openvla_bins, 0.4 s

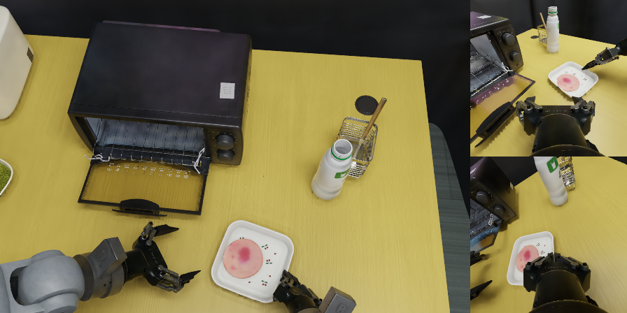R 103 236 972, -10 -24 97, 86 47 21, 4. L -92 186 957, 65 -4 76, 49 79 -37, 95. Camera 995, 0 -45 -89

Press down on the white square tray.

128 128 128 128 128 128 0 159 140 122 118 149 194 226
